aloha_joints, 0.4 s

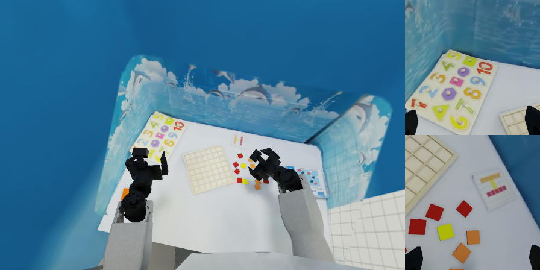R joints 19 -3 -2 105 44 -15 43, 470 -181 147, 66 32 -68, 68 -64 36, 89. L joints -32 4 3 -125 4 27 1, 438 249 294, 92 0 -39, 0 -100 -1, 89. Torso joints -112. Base. Head 0 60. Camera 162 59 913, 50 0 -87, -2 -100 -1
[-0.554, 0.065, 0.051, -2.184, 0.067, 0.466, 0.011, 0.99, 0.338, -0.050, -0.033, 1.834, 0.770, -0.260, 0.753, 0.99, -0.112, 0.000, 0.000, 0.000, 0.000, 1.041]

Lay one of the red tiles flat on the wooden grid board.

[-0.554, 0.065, 0.051, -2.184, 0.067, 0.466, 0.011, 0.99, 0.240, -0.054, -0.027, 1.682, 1.148, -0.167, 1.080, 0.99, -0.112, 0.000, 0.000, 0.000, 0.000, 1.041]
